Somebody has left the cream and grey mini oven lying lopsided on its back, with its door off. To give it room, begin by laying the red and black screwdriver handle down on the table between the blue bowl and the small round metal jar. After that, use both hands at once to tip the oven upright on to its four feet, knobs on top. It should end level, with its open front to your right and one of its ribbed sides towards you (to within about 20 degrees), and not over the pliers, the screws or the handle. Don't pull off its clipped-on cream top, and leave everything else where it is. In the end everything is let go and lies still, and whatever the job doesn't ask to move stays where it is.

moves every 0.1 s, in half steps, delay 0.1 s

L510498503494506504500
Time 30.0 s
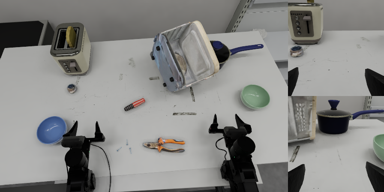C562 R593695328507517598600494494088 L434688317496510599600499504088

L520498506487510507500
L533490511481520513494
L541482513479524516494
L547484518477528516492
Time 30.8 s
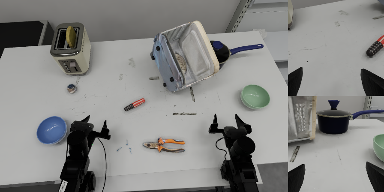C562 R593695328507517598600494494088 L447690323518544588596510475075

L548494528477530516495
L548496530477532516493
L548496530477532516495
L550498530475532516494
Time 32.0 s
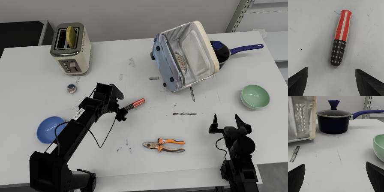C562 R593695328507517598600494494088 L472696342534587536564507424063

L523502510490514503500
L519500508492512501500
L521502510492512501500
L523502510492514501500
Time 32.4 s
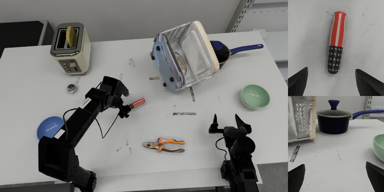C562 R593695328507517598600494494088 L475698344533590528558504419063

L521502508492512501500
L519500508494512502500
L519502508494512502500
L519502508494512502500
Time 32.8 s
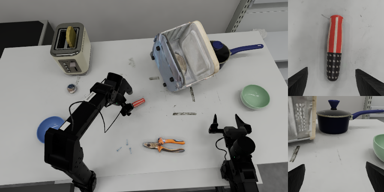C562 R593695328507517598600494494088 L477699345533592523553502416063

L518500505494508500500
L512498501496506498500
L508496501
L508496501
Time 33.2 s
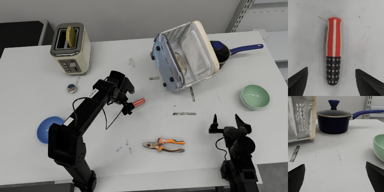C562 R593695328507517598600494494088 L478699346532592520551501414063

L508496503
L508496503
L506498500
hold
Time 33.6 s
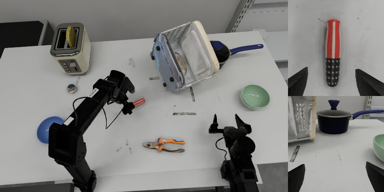C562 R593695328507517598600494494088 L479699346533592519550500414063

hold
hold
L508520505500502500500
L515542509500504500500
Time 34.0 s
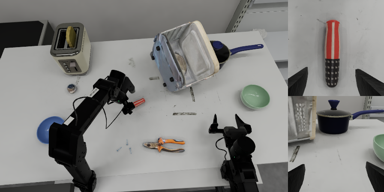C562 R593695328507517598600494494088 L480700346534592519550499413063

L523560516502504498500
L525568516
L521552514502502498489
L515536511502500498489
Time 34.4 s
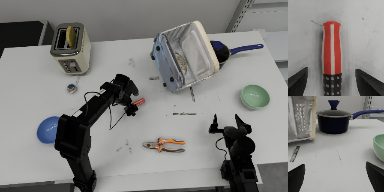C562 R593695328507517598600494494088 L484711349535592518547499412059

L507518509502498500460
L502510502500498500460
L498510496498498502471
L496510496496498502483
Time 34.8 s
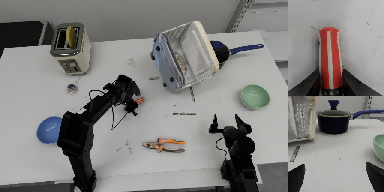C562 R593695328507517598600494494088 L485712350536591520547501412028

L496510496496498502483
L496510496496498502483
L493478493
L489448491
L489422493
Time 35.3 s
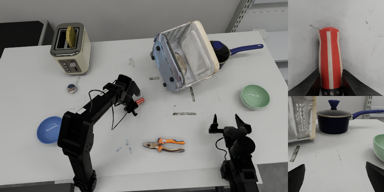C562 R593695328507517598600494494088 L484711348534593515547497412028

L492406501506500498490
L494438502
L496472500
L498488502
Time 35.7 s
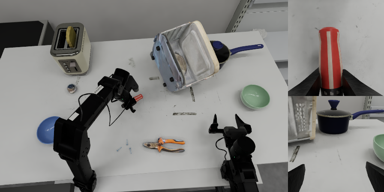C562 R593695328507517598600494494088 L483700348534593517548498412028

L500488506
L502486506
L502488506
L502492504
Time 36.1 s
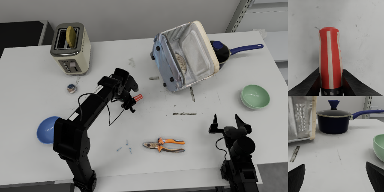C562 R593695328507517598600494494088 L483700348534592517548499412028

L500494502
hold
hold
hold
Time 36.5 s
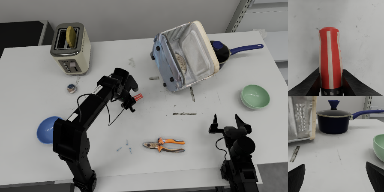C562 R593695328507517598600494494088 L483699349534592518548499412028

hold
L476500504500496500490
L451500506498492500490
L431502505496488500490
L424506500494488502490
L424506498494490502490
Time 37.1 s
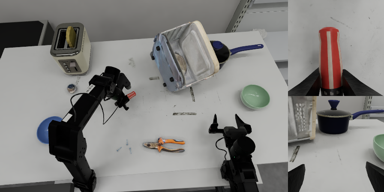C562 R593695328507517598600494494088 L471698351533592521554499416028

L454506494496494500490
L454506494496494500490
L444506496496492500490
L424508496496488500490
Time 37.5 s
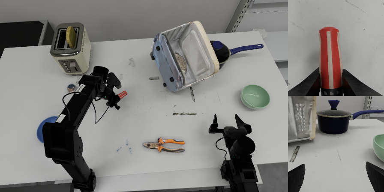C562 R593695328507517598600494494088 L460698352532592522559499419028

L452508494496494500490
L456506493496494500490
L444506494496492498490
L424506494496488500490
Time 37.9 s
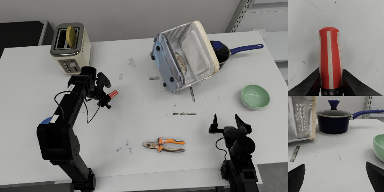C562 R593695328507517598600494494088 L449698352530592524564499423028

L452508492496492500490
L458508493496494498490
L444508494496492498490
L424510492496488500490
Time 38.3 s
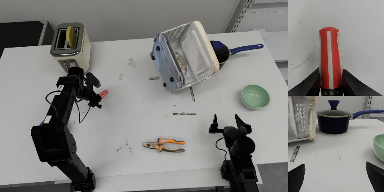C562 R593695328507517598600494494088 L437698352529592526569499428028

L454508494496492500490
L458508495496494498490
L446508494496492498490
L426510492498486498490
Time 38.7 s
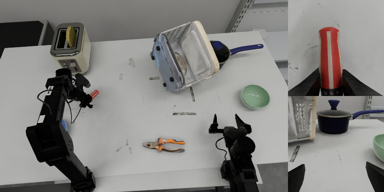C562 R593695328507517598600494494088 L426699351527592527574499433028

L454508492498492498490
L456508495498494498490
L446508496498492498490
L429510490498486498490
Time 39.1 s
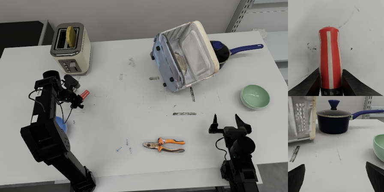C562 R593695328507517598600494494088 L414699351524592530578499438028

L455508490498492498490
L458510493498494496490
L448514492498492496490
L431518488498488498490
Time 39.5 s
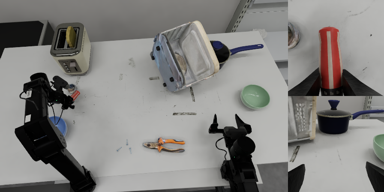C562 R593695328507517598600494494088 L403700350522592532583500444028

L457512491498492498490
L480536494
L492564497500500496490
L492562497
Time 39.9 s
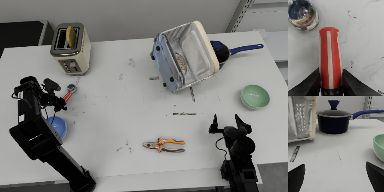C562 R593695328507517598600494494088 L396706349521592534585500447028

L496548498
L502538500
L506530496498500498521
L506518496496500498521
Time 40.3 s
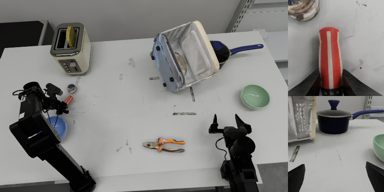C562 R593695328507517598600494494088 L394712348520592534585501448032

L506510498496500498515
L506510496
L504510494
L504510494
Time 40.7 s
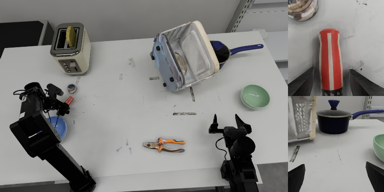C562 R593695328507517598600494494088 L395712349521592534585501447047

L504508494
L501484490
L497460488
L493440487
L491430487
L497454490
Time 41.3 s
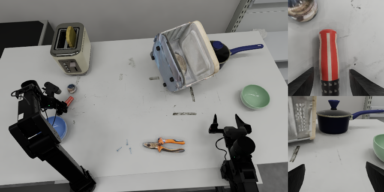C562 R593695328507517598600494494088 L394704347521592533585499448047

L500480494
L502494496
L500494500
L500494500
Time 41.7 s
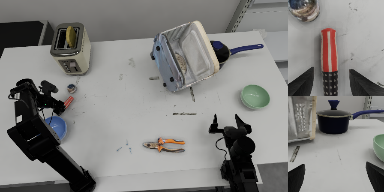C562 R593695328507517598600494494088 L394702346522592532585498448047

L500494500
L500496500
L500496500
hold
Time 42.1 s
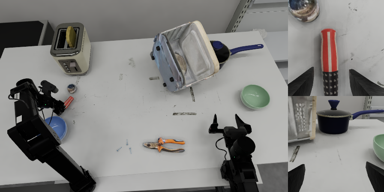C562 R593695328507517598600494494088 L394702346521592533585499447047

hold
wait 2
L525500508504504498500
L551500516506508498500
L570498526510512499500
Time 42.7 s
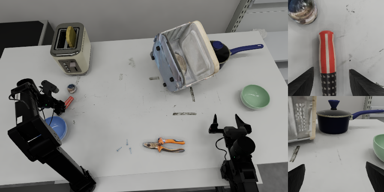C562 R593695328507517598600494494088 L398701347523591534583500445047

L572498528512512499500
L570498526512510499500
L547500518508506499500
L549500518508506499500
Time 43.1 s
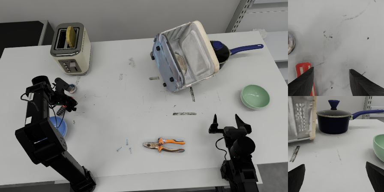C562 R593695328507517598600494494088 L412701351527589538578503437047

L559500519510508499500
L572498524512512499500
L551498520508508499500
L549498518508506499500
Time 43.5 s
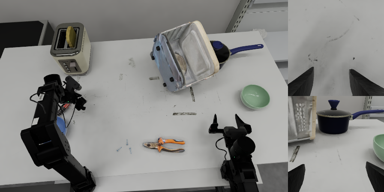C562 R593695328507517598600494494088 L423701355530586540573506432047

L561498517510508499500
L572498522514512497500
L549498518510508499500
L549498516510506499500
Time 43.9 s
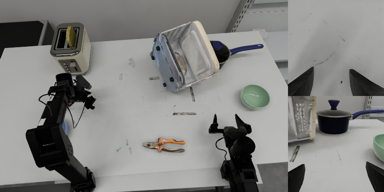C562 R593695328507517598600494494088 L434700357534583543568510427047

L561498517512508499500
L575498520514512499500
L547498516510506499500
L545498516510504499496
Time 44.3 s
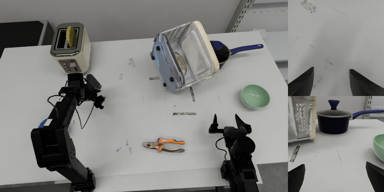C562 R593695328507517598600494494088 L447700359539580546562514423047

L559498517512506499500
L573498518514510499500
L547498516510506499500
L545498516512506499500
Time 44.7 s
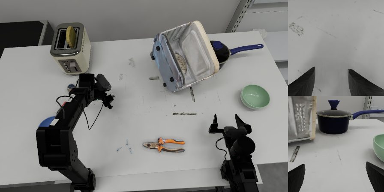C562 R593695328507517598600494494088 L458700361544576548557518420044

L559498515514508499500
L575500516514510499500
L549500516510504499500
L545502516510502499500
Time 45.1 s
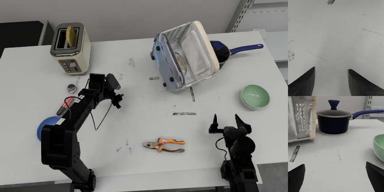C562 R593695328507517598600494494088 L470699363549571550551523417044

L557502515512506499500
L573502514516508499500
L549504512512504499500
L547502514512504497500
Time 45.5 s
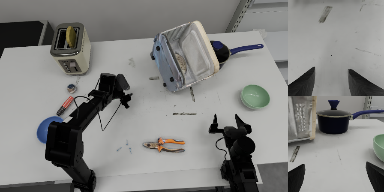C562 R593695328507517598600494494088 L482699364553567552546529416044

L559502513512506497500
L575502512516508497500
L551500510512504497500
L549496514514502497500
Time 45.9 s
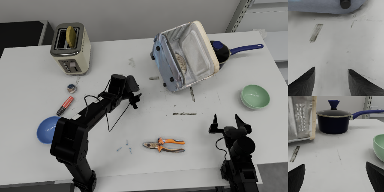C562 R593695328507517598600494494088 L494699365558562553541534415044

L559498515514504497500
L571498512516506495500
L553494512514502495500
L541494513512500495500
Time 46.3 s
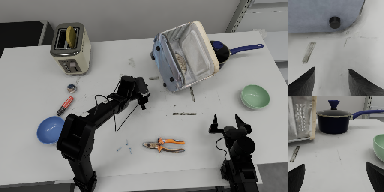C562 R593695328507517598600494494088 L505699365562557554537540416044

L537494513512500497500
L537496511510500497500
L531496511510500497500
L523498512508498497500
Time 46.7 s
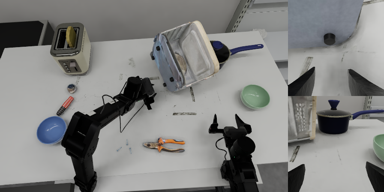C562 R593695328507517598600494494088 L512699366564553555535544417044

L519498512506498496500
L517498509506498498500
L515498509506498498500
L515498509506498498500
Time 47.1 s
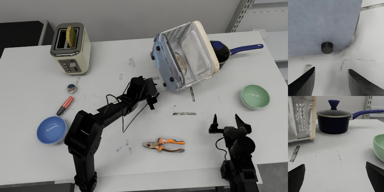C562 R593695328507517598600494494088 L515699366566551556534546418044

L515498509506498498500
L511498509504496498500
L505498508
L501500510
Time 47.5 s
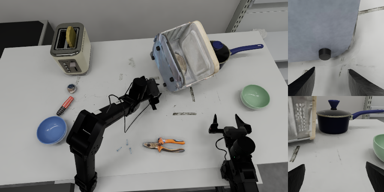C562 R593695328507517598600494494088 L517699366566550556534547418044

L501500510
L499500508
L499498508
L500500506
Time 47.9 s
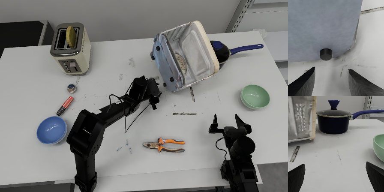C562 R593695328507517598600494494088 L517699367566549557535547419044

hold
hold
hold
hold
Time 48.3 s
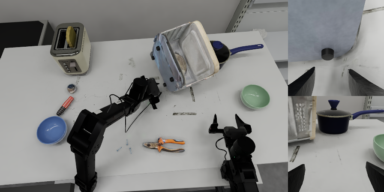C562 R593695328507517598600494494088 L517699367565549558536547419044

L511498511
L521498520
L515502513
L511510509498500502493
L511512509498500502493
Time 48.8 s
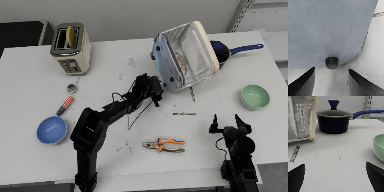C562 R593695328507517598600494494088 L521698370566548558536548420041

L511512509
L509510509
L506510506
L506510504
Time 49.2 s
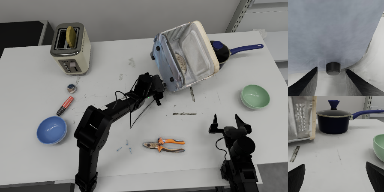C562 R593695328507517598600494494088 L523699372566548558536548420038

L508512505
L509512507
L504510502498500500463
L500506500498500500463
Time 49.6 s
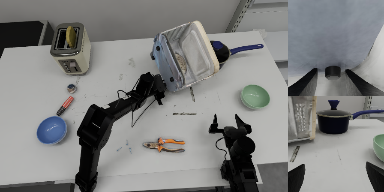C562 R593695328507517598600494494088 L524701373566549558535547419023

L498502500500500500478
L498502502500500500480
L498502502500500500480
L498502502500500500480
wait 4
L496500494
L493500487
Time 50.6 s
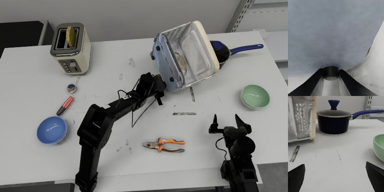C562 R593695328507517598600494494088 L525701373566548557535547419021

R496490498496502506500 L486502479
R491482493491502513500 L478502470
R487466489484508523491 L471502456496498504490
R485460487478510530491 L468502447496498504490
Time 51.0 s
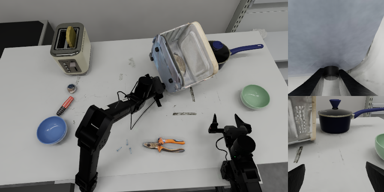C562 R590691327506523597600500494084 L522701370566546559537549421021

R483456485477514532488 L464502443496496504490
R481458482475516532492 L467502439496498504490
R477458482475518532489 L465502435496498502490
R478456480475518532492 L465502431496498502490
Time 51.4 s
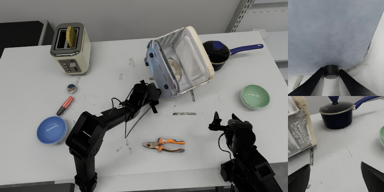C562 R585681324506538592597518487069 L517701363565547560538549421021

R500500500500500500500 L500500500500500500490
R500500500500500500500 L500500500500500500490
R492494499 L509496511
R494484500 L515496517
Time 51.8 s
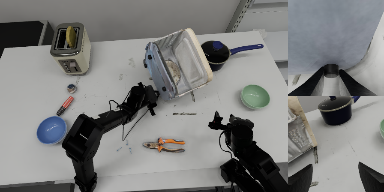C562 R582679324504541591596522486066 L514701360564547561538549422021

R504500498 L511496515
L509496511
L509494509
L505496508
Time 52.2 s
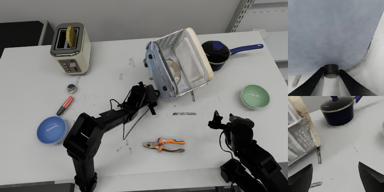C562 R583679323505542591596523485066 L515701361565546560538549422021

L506496506
L504496506
L504496506
L506496506
L505496508502498500514
L507496509502498500507
